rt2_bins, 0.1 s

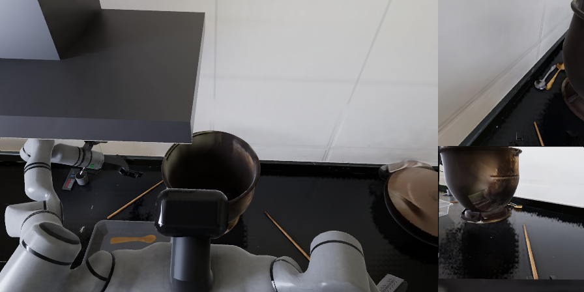R 177 -384 41, 72 53 -46, 59 -80 1, 28. L 489 256 128, 43 -58 -70, -80 -59 0, 66. Camera -202 -34 930, 71 -1 -70, 2 -100 3

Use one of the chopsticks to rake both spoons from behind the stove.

0 130 129 127 128 128 128 149 128 128 128 128 128 128 0
